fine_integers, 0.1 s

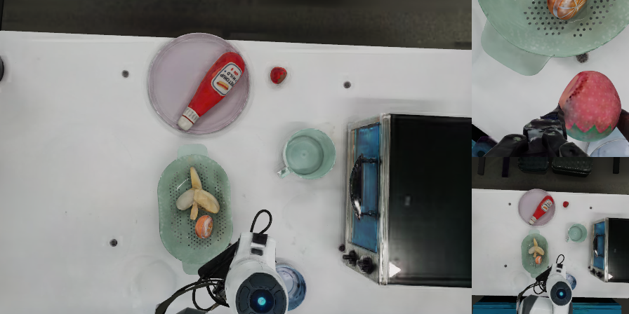R 287 -15 140, -11 3 -99, 59 -80 -9, 46. Camera 509 24 1058, 4 -3 -100, 2 -100 3
28745,-1506,14004,-29217,-9608,1511,4638

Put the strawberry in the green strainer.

30688,1351,14503,-28733,-11146,1463,640
